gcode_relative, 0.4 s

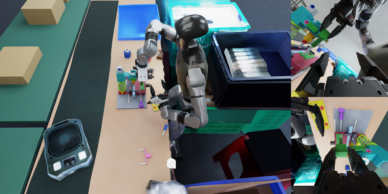R 242 -5 168, 5 -8 -100, 100 1 5, 27. L 163 29 152, 28 -84 46, -75 10 65, 69. Camera 260 737 948, -3 -61 -79, -100 5 0

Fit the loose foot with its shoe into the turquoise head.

T1 G91 G1 X2.7 Y0.5 Z-7.1 A-2.6 B1.0 C-0.2 S0.4
T2 G91 G1 X0.0 Y0.0 Z0.0 A0.0 B0.0 C0.0 S70.0
